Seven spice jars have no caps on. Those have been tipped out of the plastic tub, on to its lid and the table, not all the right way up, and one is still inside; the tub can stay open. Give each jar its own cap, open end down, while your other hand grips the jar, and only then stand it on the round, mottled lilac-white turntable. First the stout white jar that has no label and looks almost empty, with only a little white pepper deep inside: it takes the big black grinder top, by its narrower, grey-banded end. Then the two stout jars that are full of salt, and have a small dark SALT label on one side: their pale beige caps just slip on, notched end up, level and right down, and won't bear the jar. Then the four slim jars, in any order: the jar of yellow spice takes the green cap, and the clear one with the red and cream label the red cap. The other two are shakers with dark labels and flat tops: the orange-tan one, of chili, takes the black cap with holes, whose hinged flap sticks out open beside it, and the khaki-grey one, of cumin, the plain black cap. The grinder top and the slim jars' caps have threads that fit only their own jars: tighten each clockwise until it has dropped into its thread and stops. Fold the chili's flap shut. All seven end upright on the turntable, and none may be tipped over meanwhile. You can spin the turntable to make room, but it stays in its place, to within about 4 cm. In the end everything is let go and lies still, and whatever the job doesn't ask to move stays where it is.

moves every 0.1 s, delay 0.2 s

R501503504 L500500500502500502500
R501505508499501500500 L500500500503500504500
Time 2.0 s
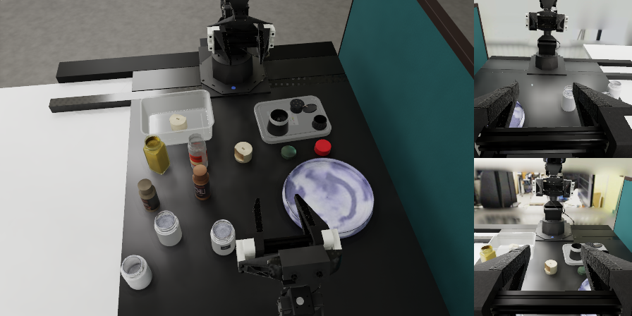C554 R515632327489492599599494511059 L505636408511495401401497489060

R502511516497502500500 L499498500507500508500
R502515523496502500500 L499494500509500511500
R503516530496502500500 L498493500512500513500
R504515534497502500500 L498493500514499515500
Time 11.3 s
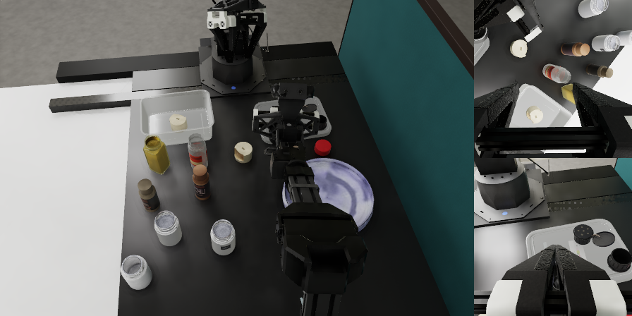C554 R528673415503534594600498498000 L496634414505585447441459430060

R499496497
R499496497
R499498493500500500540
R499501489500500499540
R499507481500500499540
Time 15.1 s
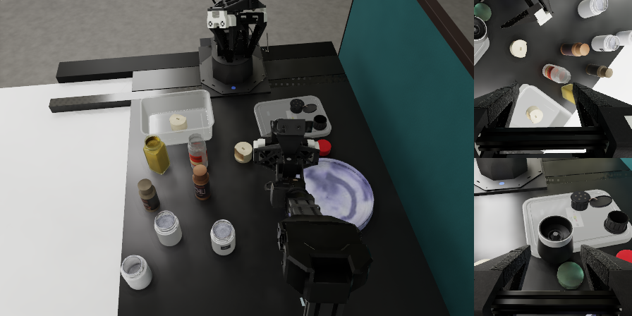C554 R528685402503534594600495498058 L496634414505585447441459430060

R501515528
R501512525
R500509518
R500507513
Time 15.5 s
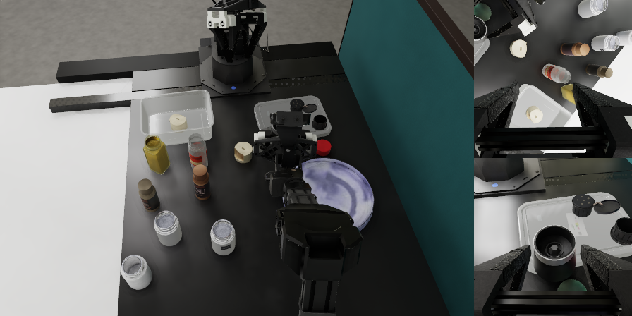C554 R529689411504534594600495498058 L496634414505585447441459430060

R500506508
R500505505
R500504503
R500503503
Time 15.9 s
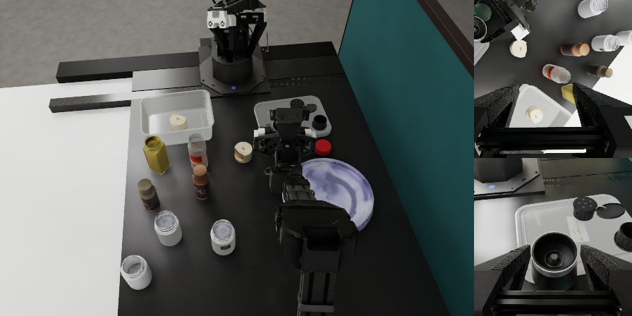C554 R529691415504534594600495498058 L496634414505585447441459430060

R500503503
R500503502
R500502501
hold
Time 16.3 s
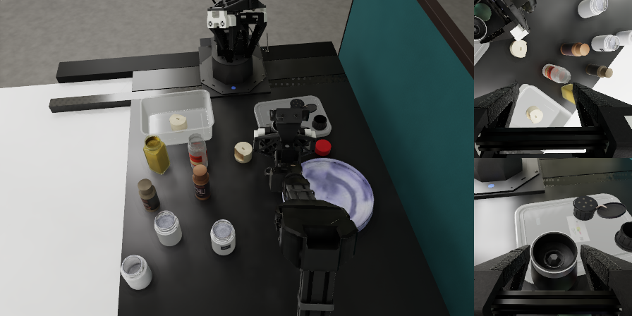C554 R529692415504535594600494498058 L496634414505585447441459430060

R500500501500500500460
R500499501500500500460
R500500500500500500460
R500500500500500500460
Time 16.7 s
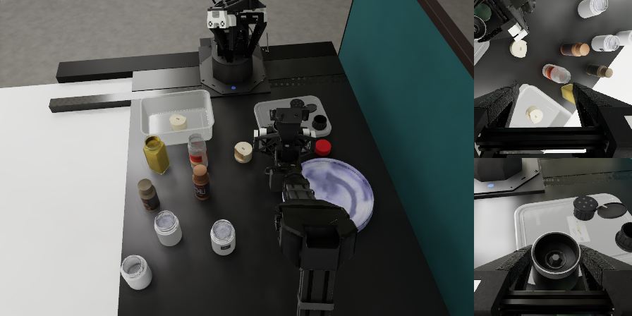C554 R529692415503535594600494498050 L496634414505585447441459430060

R499500500500500500460
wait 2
R500498499
R500495499
R499483496
R499471492500500501490
R498460485501501503490
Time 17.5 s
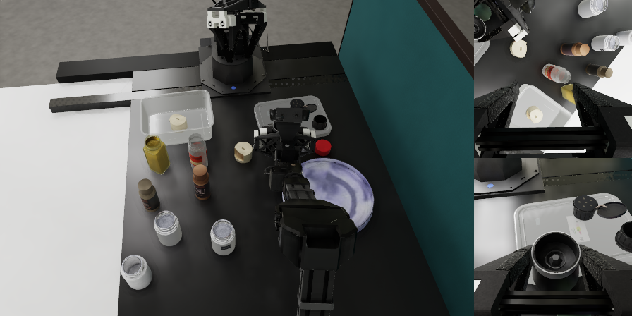C554 R529692415504535594600495498050 L496634414505585447441459430060

R497454480503501504490
R496459480503501504490
R495464475502501506490
R493464471502501507490
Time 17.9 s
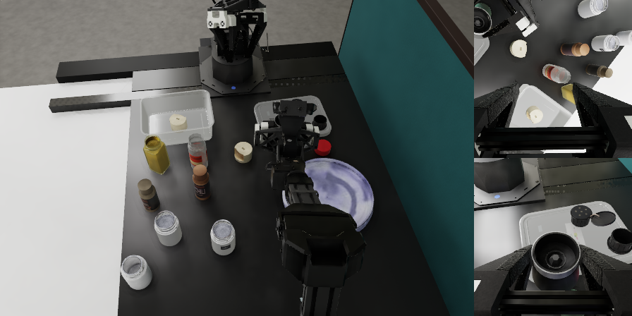C554 R529681411504535594600498497050 L496634414505585447441459430060

R492464469503501508490
R492473477503501505490
R490477475503501508490
R488477471503501512490
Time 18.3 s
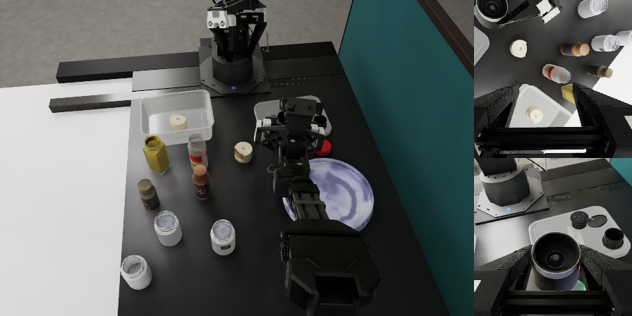C554 R529670403504533594600506494050 L496634414505585447441459430060

R486475465505502516490 L500501497500498501500
R484478462506502518490 L500502496500496502500
R482484459506502519490 L500505489499491504500
R481488459506501520490 L500507483499487506500
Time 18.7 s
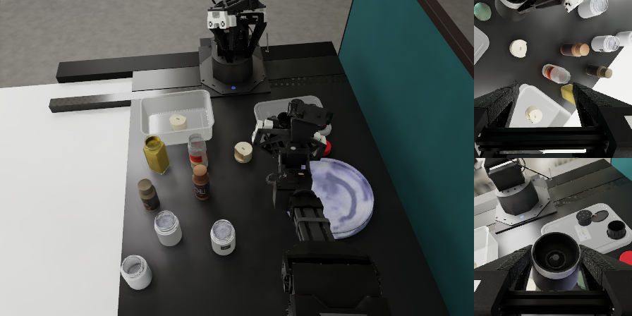C554 R526663393502529596597523491050 L496634414505585447442459429060

R481492458505501520490 L500509478499484508500
R481494458505500520490 L500510475499482509500
R484497464504500516490 L500510472499483508500
R486500470502499513490 L500510470498485507500
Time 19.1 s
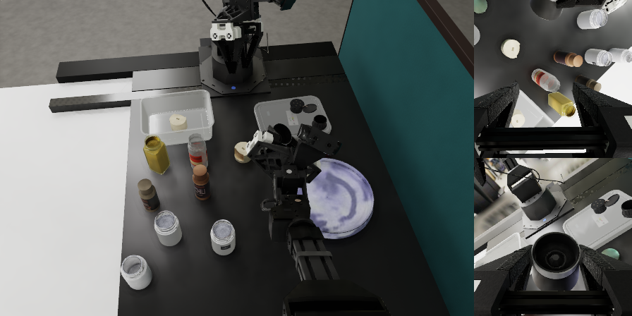C554 R521658380499522598587548490050 L495637407507585448460455421060

R490502481500503529490 L500511467498488506500
R493503490498507547490 L500513466499489505500
R495505496497508556490 L500514464499491504500
R495504497496509557490 L500513463499492504500
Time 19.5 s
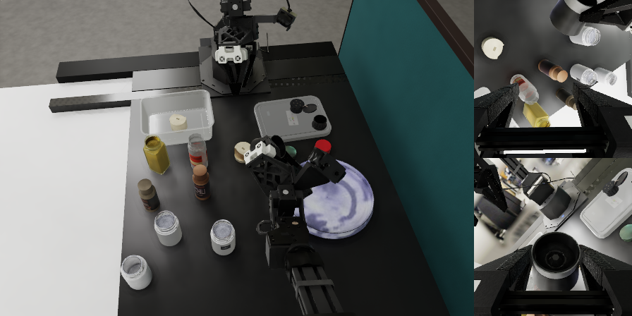C554 R517656372498518598567574488050 L495642395508586449480451415060

R496505497496508552490 L500512465498492503500
R496505497496507545490 L500509469498493503500
R495505497497505537490 L500506474498495502500
R495505497498502520490 L501502486499497501500
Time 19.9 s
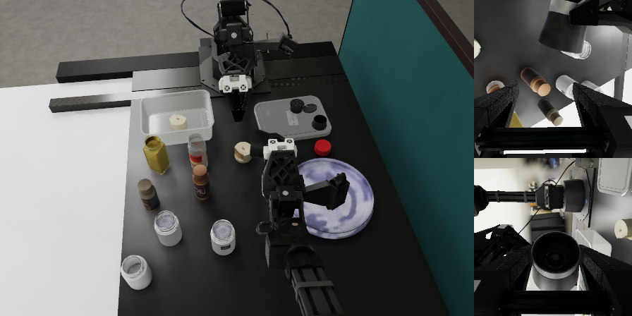C554 R516654371498518598499598482050 L494647382510586450492450414060

R496505497498504529490 L500499492
R496505497497506544490 L500498494
R496505498496508555490 L500498494498499500500
R496505497496509556490 L500498495499498501500
